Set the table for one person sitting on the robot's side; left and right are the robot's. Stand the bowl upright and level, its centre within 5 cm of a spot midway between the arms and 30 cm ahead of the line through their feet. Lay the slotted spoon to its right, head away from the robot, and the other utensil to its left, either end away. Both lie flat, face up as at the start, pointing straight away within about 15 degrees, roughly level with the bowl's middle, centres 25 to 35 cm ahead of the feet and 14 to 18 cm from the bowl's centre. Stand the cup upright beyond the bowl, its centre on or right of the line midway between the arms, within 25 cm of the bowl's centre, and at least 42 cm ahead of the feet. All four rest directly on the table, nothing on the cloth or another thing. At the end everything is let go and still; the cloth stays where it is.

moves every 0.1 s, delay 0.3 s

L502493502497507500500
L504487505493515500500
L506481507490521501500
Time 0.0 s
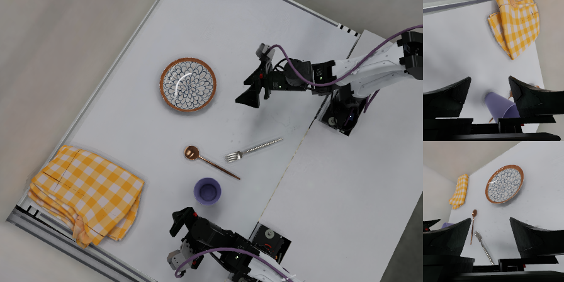C580 R524770337406531512529557576095 L477778232422562502460447575096

L505472510490524502500
L505466512490526504500
L506466512489527503500
L508470512488528502500
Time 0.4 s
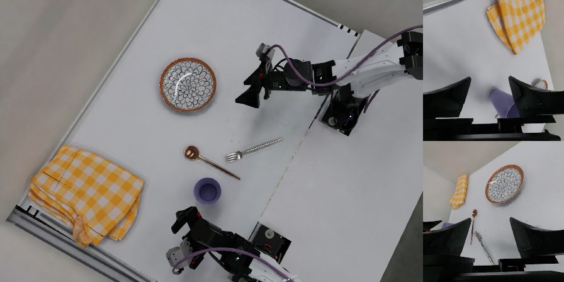C580 R524770337406531512529557576095 L479778232424565507468454583096

L509472512488528502500
L510473513488529502500
L512474513488529502500
L513475514488529502500
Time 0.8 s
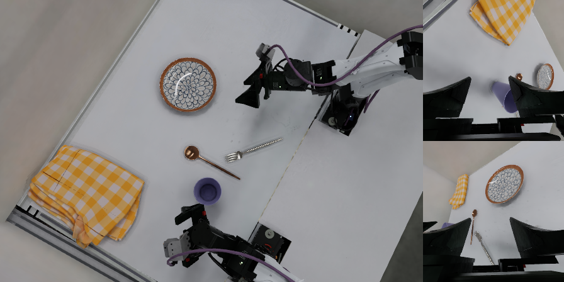C580 R524770337406531512529557576095 L481771235426565519490462592096

L514477515489528503500
L516481518489528502500
L518484520489529502500
L518486521489529502500
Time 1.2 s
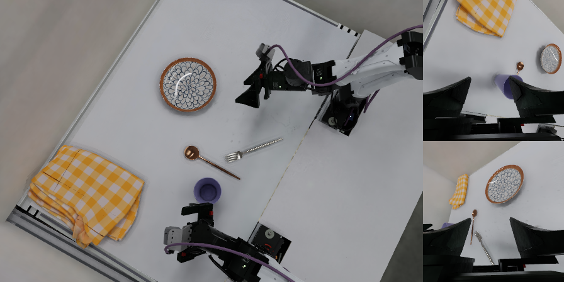C580 R524770337406531512529557576095 L484765237431567529513473595096

L518489521489529503500
L518491520490528503500
L518492521490528503500
L517491520491528503500
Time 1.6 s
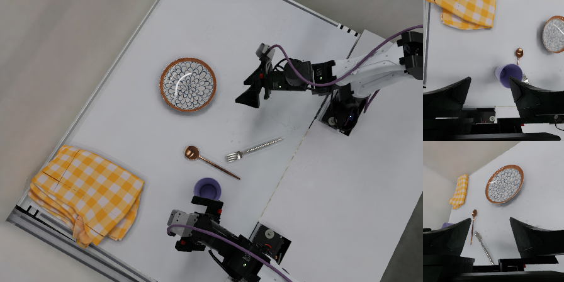C580 R524770337406531512529557576095 L489762241440571537537484591096

L516491520491527503500
L511491515494520503500
L510492514497515503500
L509491513500511503500
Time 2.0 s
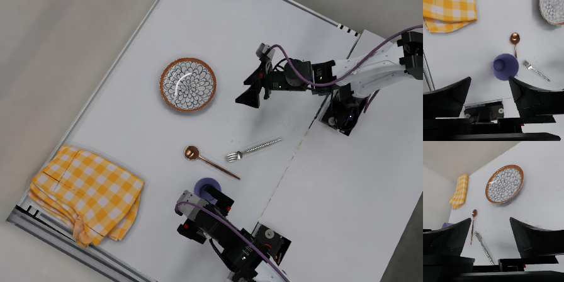C580 R524770337406531512529557576095 L495763246451576542560494580096

L509491514501509503500
L507491513501507502500
L506492511500505502500
L504492511500504502500
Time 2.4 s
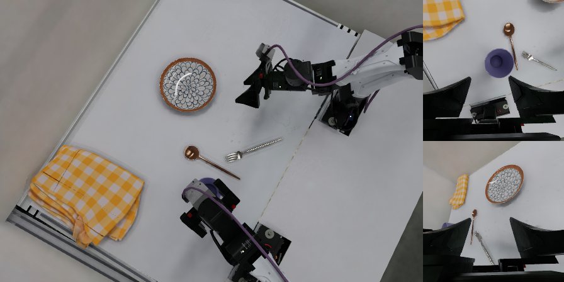C580 R524770337406531512529557576095 L498764249458579544571498570096

L504491511501503503500
L502490510502502503500
L500489507502501503500
L498489506503499502500
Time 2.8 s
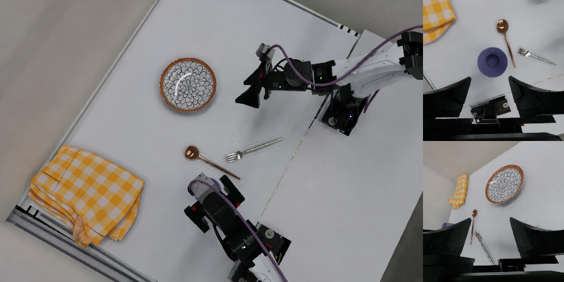C580 R524770337406531512529557576095 L501766251462581545576499565096

L497489505503499502500
L497489505503499502500
L497489505503499502500
L497489505503499502500
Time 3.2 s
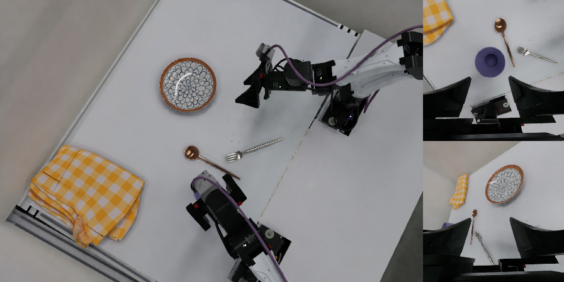C580 R524770337406531512529557576095 L502766252462581545577501564096

L497489505503499502500
L498492504
L499496502
hold
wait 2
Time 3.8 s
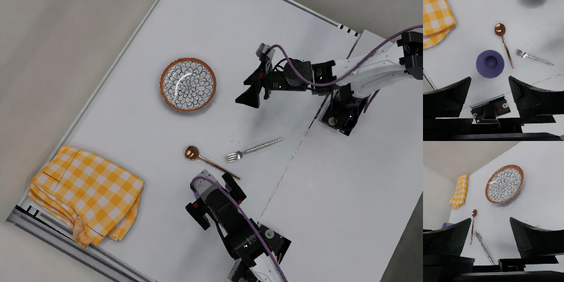C580 R524770337406531512529557576095 L502763253460579547577500564096

L499503501
L499506502
L499509502
L498512503
L499515502
L499517502
L498517502
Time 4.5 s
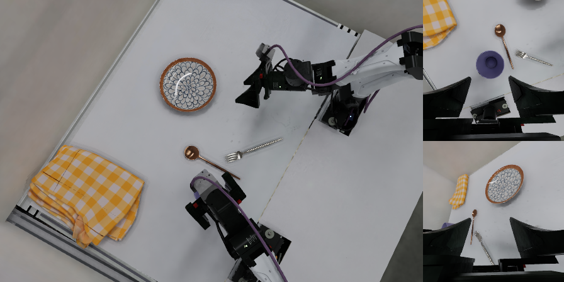C580 R524770337406531512529557576095 L502763253460578547576500565096

L497517503
L497518503
L497518503
L497517503
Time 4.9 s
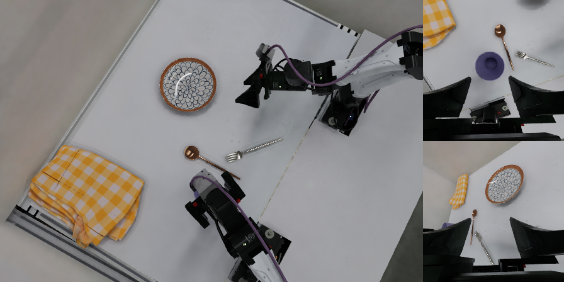C580 R524770337406531512529557576095 L501765254460578547576500564096

L497516503
L497516503
L497517503
L496517503
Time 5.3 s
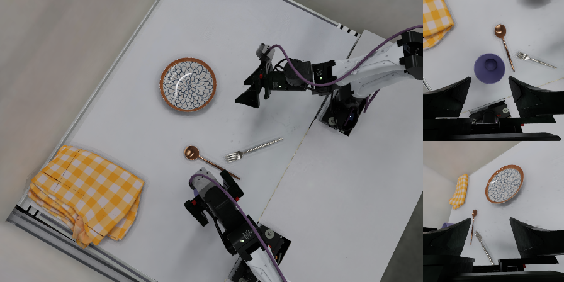C580 R524770337406531512529557576095 L500768255460578547576500564096

L496517503
L496517503
L496517502
L497517502
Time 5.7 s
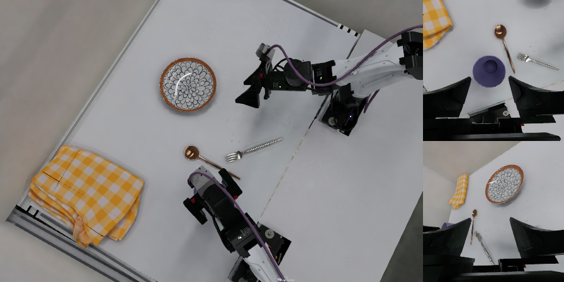C580 R524770337406531512529557576095 L499770257460578547576500564096

L497517502
L497517502
L496517502
L496517502
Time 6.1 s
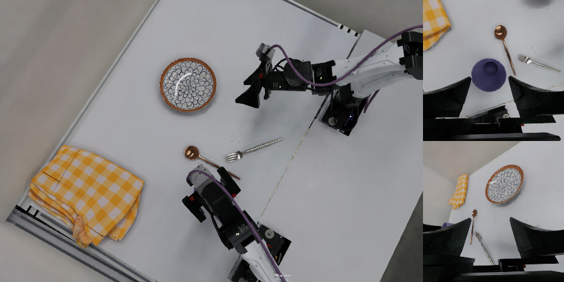C580 R524770337406531512529557576095 L498773258460578547576500564096

L496517502
L497516502
L497516501
L497516501
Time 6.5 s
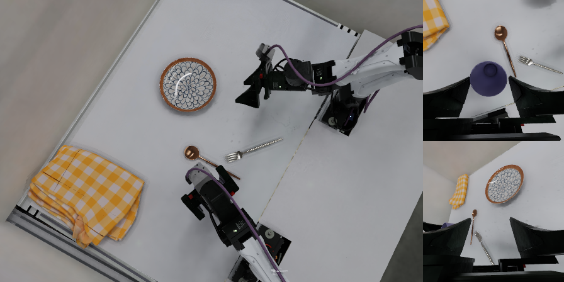C580 R524770337406531512529557576095 L498775259460578547576500564096

L497517501
L497518501
L497517501
L498514500
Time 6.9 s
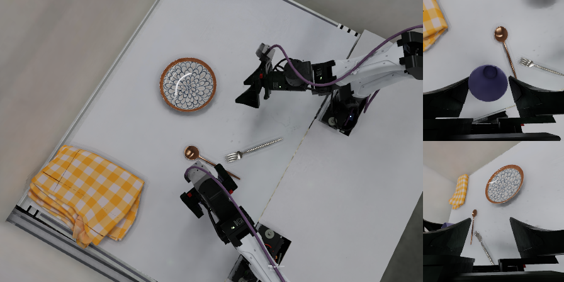C580 R524770337406531512529557576095 L497777261460578547576500564096

L499511499
L500509497
L501510496
L501510496499501499471
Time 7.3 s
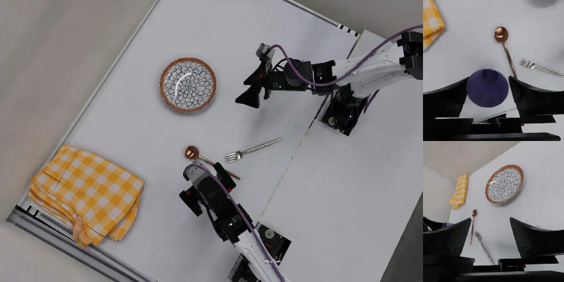C580 R524770337406531512529557576095 L496780262460578547576500564096

L501510496499501499471
L501508496499501499479
L501508495498500499486
L502508495498501499486
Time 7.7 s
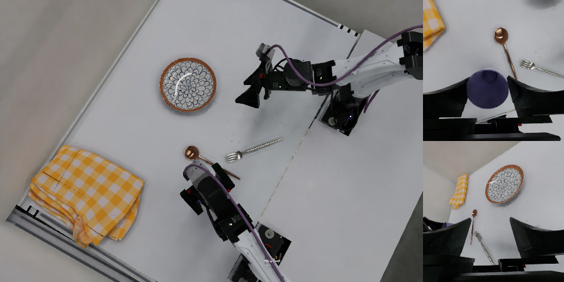C580 R524770337406531512529557576095 L495780262459578548576500565086

L502508494497501499486
L503508494497501499490
L503508494496501498490
L504508493496500498490
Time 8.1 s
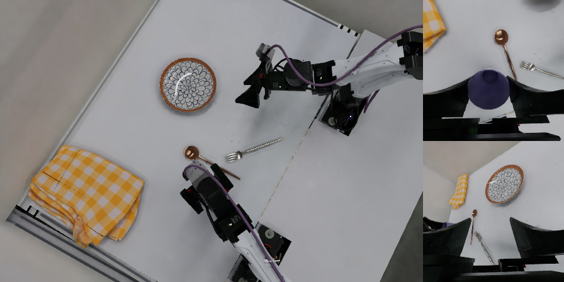C580 R524770337406531512529557576095 L495780263459577549576500565083

L504508493496500498490
L504508493496500498490
L504508493496500498490
L502494497498500499490
L500480500500500500490
L490473492500494500490
L479466483500488500490
L478466487502488502490
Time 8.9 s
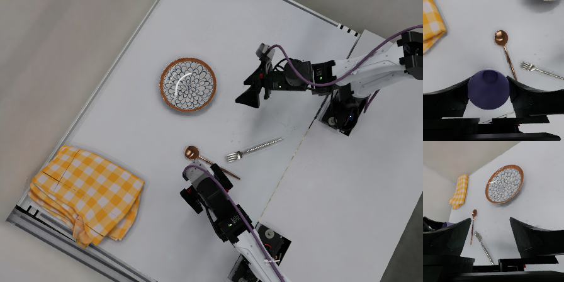C580 R524770337406531512529557576095 L495780263459577549576500564083

L472470486504487503490
L470477484504487503490
L463479478504484503490
L468479486504488504490
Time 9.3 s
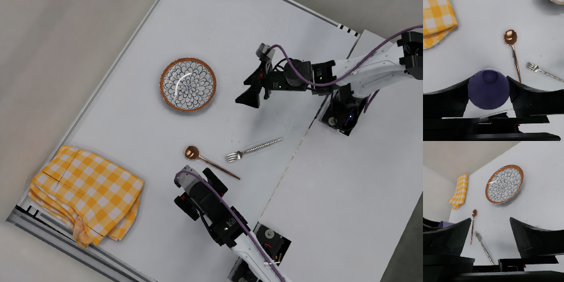C580 R524770337406531512529557576095 L491777257456579543570500571083

L472483493504492504490
L475486497504495504490
L473487496505494505490
L473486498505495506490
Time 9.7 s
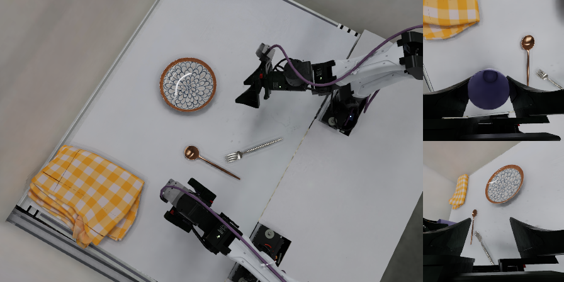C580 R524770337406531512529557576095 L483777249450580534558501582083

L476485502506496507490
L479486504506498506490
L483486506505499506490
L487489508505500505490
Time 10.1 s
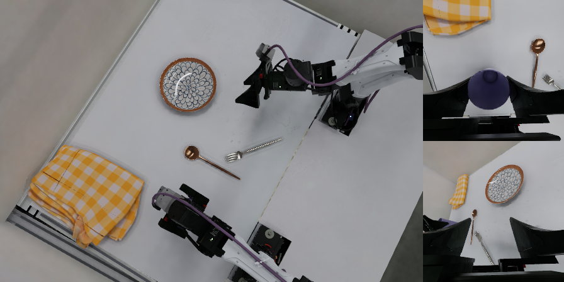C580 R524770337406531512529557576095 L478779245449581529551501586083

L490492509505501505490
L491495509505501505490
L492498508504501504490
L491495508504500504490
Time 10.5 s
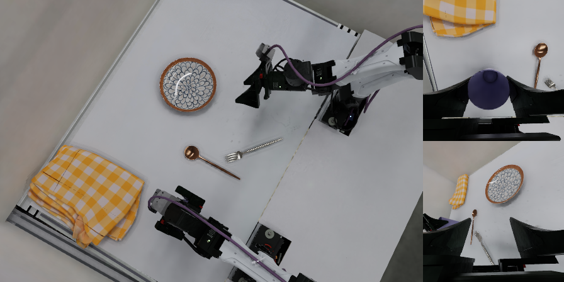C580 R524770337406531512529557576095 L475779244447580529549501587083

L492494508504500504490
L494494507503500503490
L495494506503500502490
L496494505
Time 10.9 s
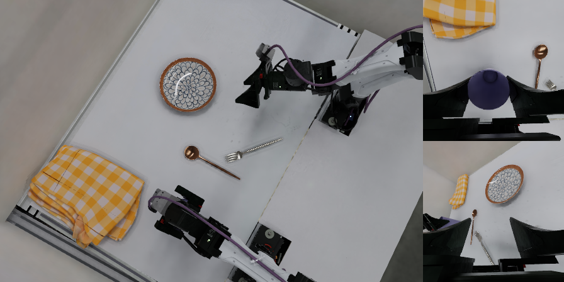C580 R524770337406531512529557576095 L475780244446579530549501587083

L496494505
L496494505
L497494505
L497494504
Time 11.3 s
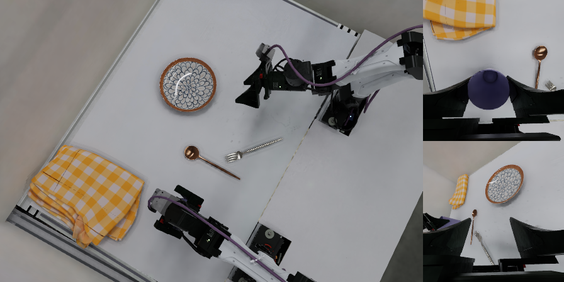C580 R524770337406531512529557576095 L474780245445578530549501587083

L497494504
L497494504
L497494503
L497495503
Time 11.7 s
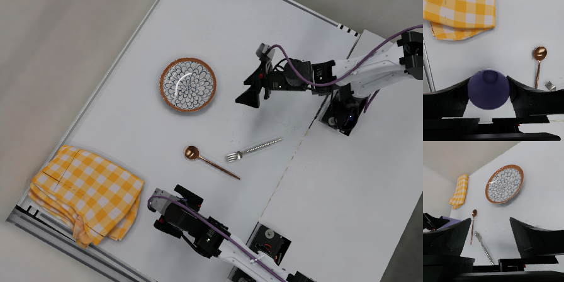C580 R524770337406531512529557576095 L474780245445578531550500587083

L497495502
L497495502
L497495502
L498497501
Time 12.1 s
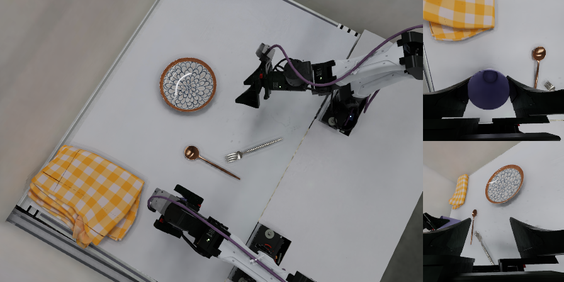C580 R524770337406531512529557576095 L474780245445578532550500587083

hold
hold
hold
R494505489501499494460 L500502500
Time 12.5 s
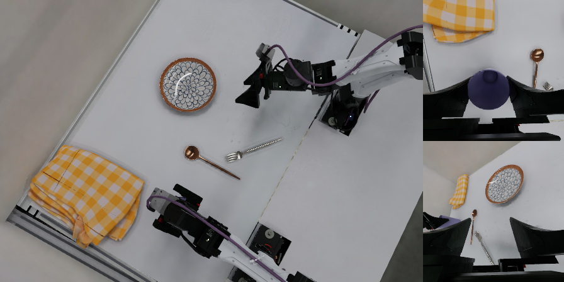C580 R524770337406531512529557576095 L473779246445577532549499587083

R488511478502498487460 L500504500
R482515468504498481460 L501504499499500500514
R477513464505498479484 L501505499499500500514
R484509477504501484489 L502506498499500499513
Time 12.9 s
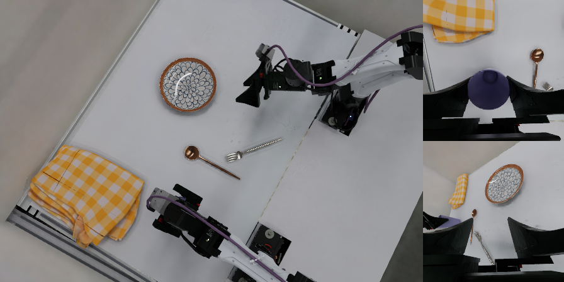C580 R524771336407534512530556577071 L473779246444576532550499587083

R487513480505502482500 L502506497
R489517479505502480500 L503506496
R490512481505501483500 L504506497
R489513476505500481500 L509499495
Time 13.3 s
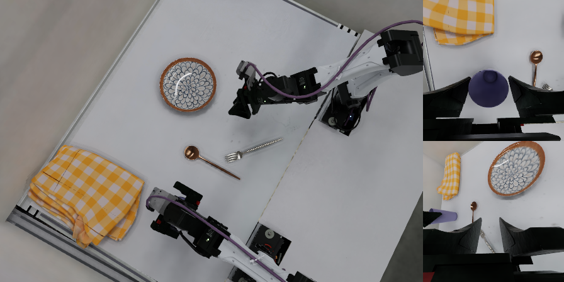C580 R517775325414550508535548580042 L472778247443575533550499587095

R491515476506500479500 L513491492
R491512480506501483500 L513490492
R491514476506500481500 L515481490
R495517476507500479500 L517474489
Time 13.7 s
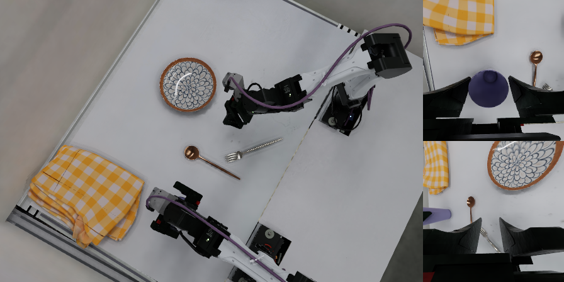C580 R512779317423564508541539582042 L472778246443576533550499587095

R494512481506501482500 L516479490
R494514477506500481500 L519476488
R498517477507499477500 L522477487497500497500
R497512482507500481500 L520483487497500496500
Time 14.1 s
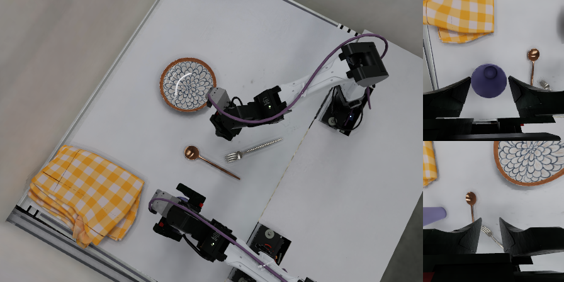C580 R506783308435576508545529585042 L475772245443575533550499587095

R497515477507499479500 L524485486498500497500
R504517476507498476500 L529490484497500496500
R503512480506498480500 L527495485497500496500
R504514477505498482500 L527510487497500496500
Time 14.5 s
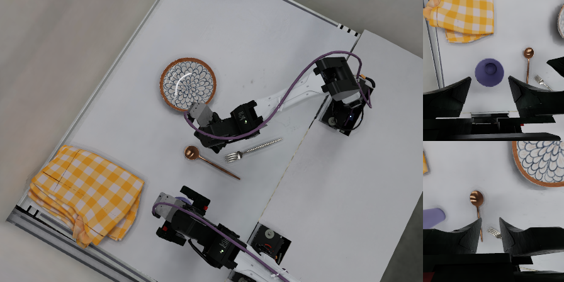C580 R499787300447584510547519586042 L478765243442574534550499587095

R511516478505499483500 L527525489498499496500
R503512474504499486500 L528538489497499496500
R506511480503499489500 L524536490497499496500
R515508492503499490500 L516529492497498498500
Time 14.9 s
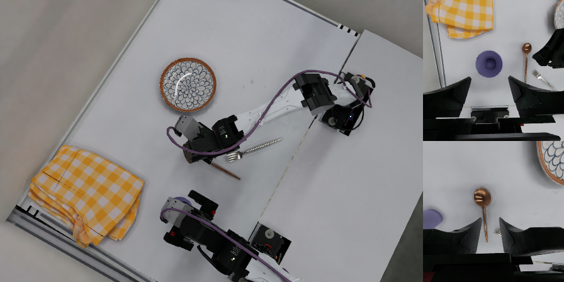C580 R494791292460591512548509587042 L484762240442574535550499586095

R519503501503500491500 L511523493
R513497503503501494500 L510524493
R509496502502501496500 L510523493
R507497501502501497500 L507518494
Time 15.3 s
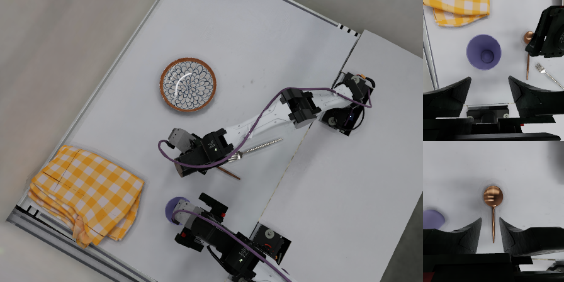C580 R493794286466593513547505588042 L491771239445576534551498586095

R508501502502500497500 L506516495
R507501501 L506515495
R504500500 L506516494
R502500499 L506516494
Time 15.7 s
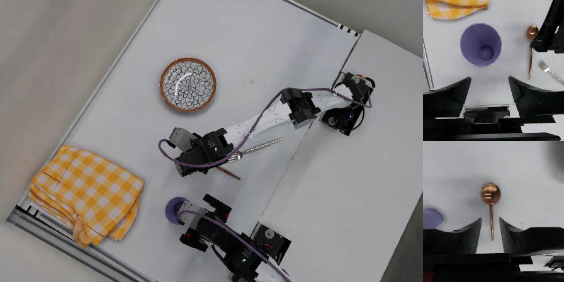C580 R494793286469594514548503588042 L494776238445576534551498586095

L505515494
L504512495
L503510495
L502508495
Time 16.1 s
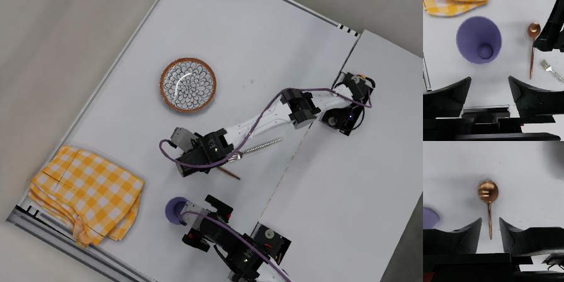C580 R495794286471594515547501588042 L495778237445576534550498586095

L502508495
L503508495
L503509495
L503508495
L501505497
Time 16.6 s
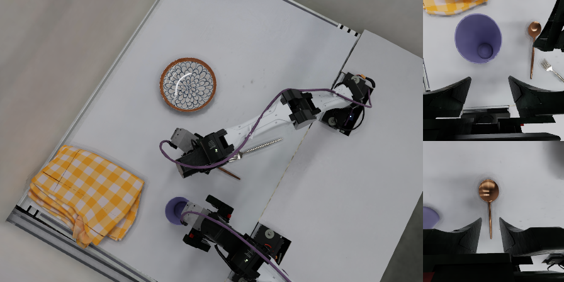C580 R495793286471594515547501588042 L495779237444576534550498587095

L500502498
hold
hold
hold
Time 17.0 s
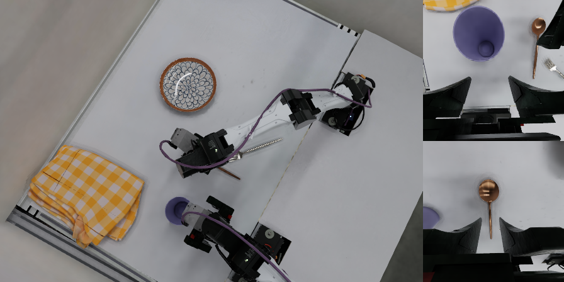C580 R495794286471594515547501588042 L496781236444576532549499587095

R499503500
R499506500
R498509499
R499512499
R501513500
R502515501
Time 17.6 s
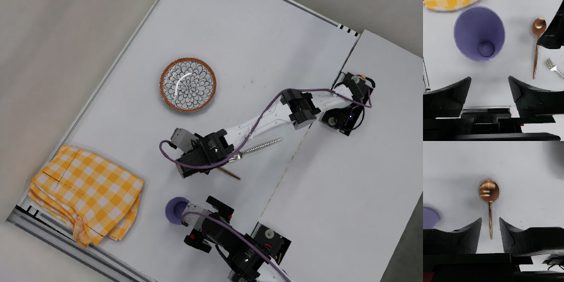C580 R495793286470594514547502588042 L496781236444576532549500587095

R503517501
R503518501
R504519501
R504517501
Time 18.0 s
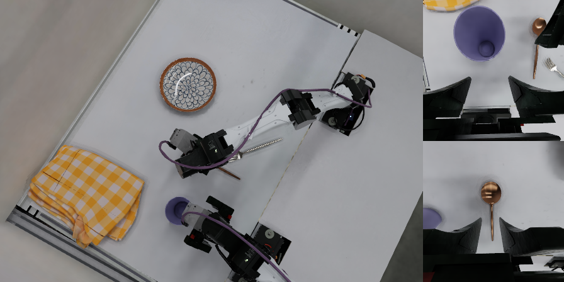C580 R494795285469594514547503588042 L496781236444576532549500587095

R503517501
R502515501
R502516501
R504518502
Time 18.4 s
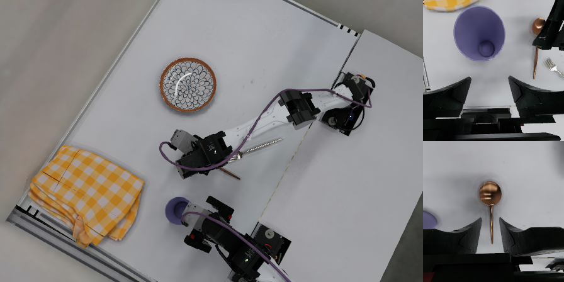C580 R494798286469594514547502588042 L496781236444576532549500587095

R503516502
R503517502
R503516501
R503518502
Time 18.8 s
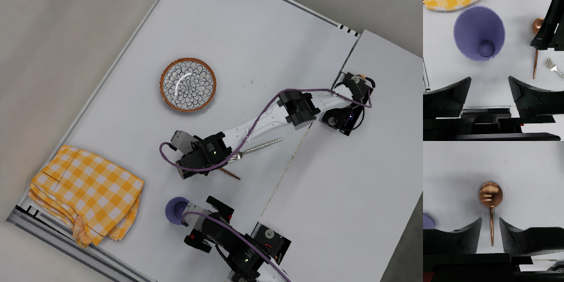C580 R494800285469594514547502588042 L496781236444576532549500587095

R504518502
R500500500500500500500
hold
hold
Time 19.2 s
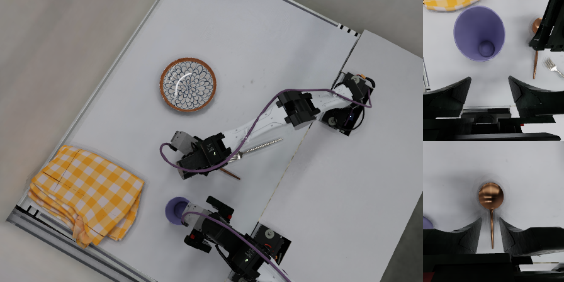C580 R494802285469594514547502588042 L496781236444576532549500587095

hold
R500500500500500500460
R500500500500500500460
R500500500500500500471
R500500500500500500495
R500500500500500500495
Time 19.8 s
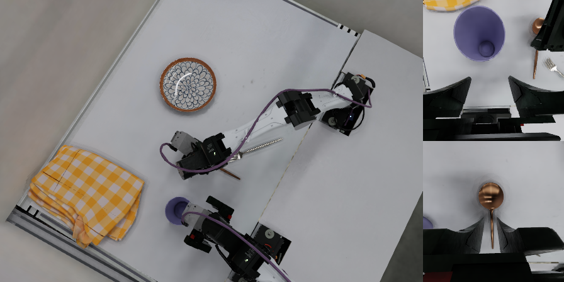C580 R494802285469594514547502588017 L496781236444576532549500587095

R500500500500500500495
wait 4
R500490500
R500480500
R505464499
R511453498
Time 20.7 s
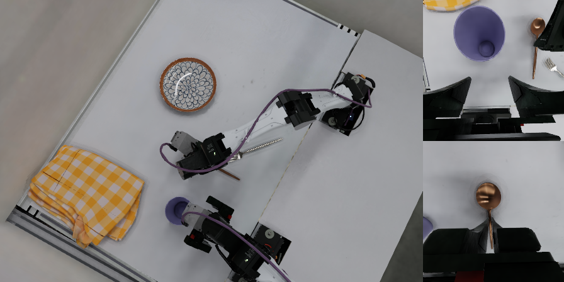C580 R494802285469594514547502588006 L496781236444576532549500587095

R525450507
R537448515501500497495
R542458529502500497495
R538458537
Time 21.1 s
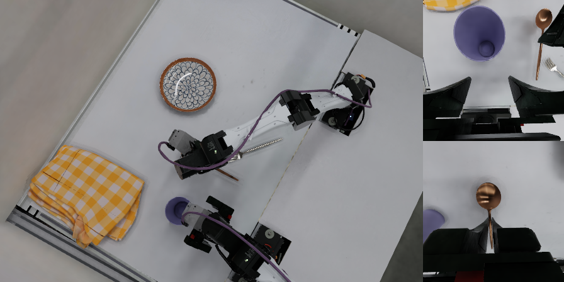C580 R493793284466593513547505588006 L496781236444576532549500587095

R530463540498500503495
R522472541497500505495
R517481544497500505495
R517485543497499504495
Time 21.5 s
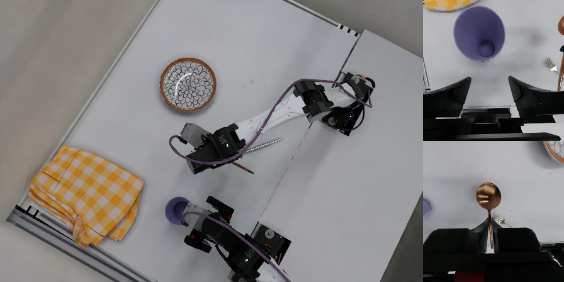C580 R506786290473595516547498588006 L496781236444576532549500587095

R518487540497498504495
R519486537497497504495
R520487537496496505495
R520488538496496505495
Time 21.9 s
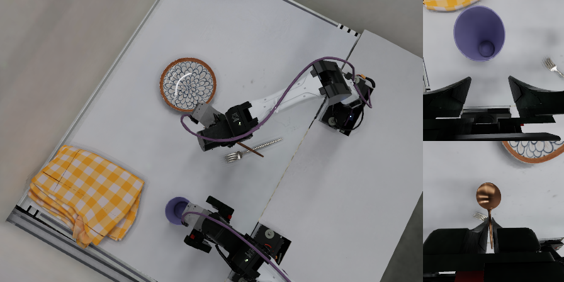C580 R513783305473595518549497587006 L496781236444576532549500587095

R520490539496496504495
R519491538497496504495
R518494537497496504495
R520498537497496503495
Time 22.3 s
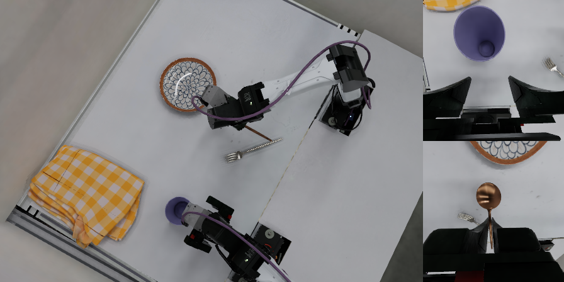C580 R520782318473595518550498587006 L496781236444576532549500587095

R520499538497496503495
R515506537497496503495
R511513535497495504495
R507517530497495504495
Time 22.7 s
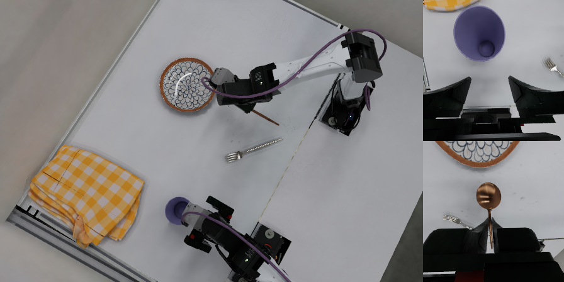C580 R527782333473595518551498586006 L496781236444576532549500587095

R500523519497494504495
R493522508497494505495
R489521501497495506495
R490523498497496504495
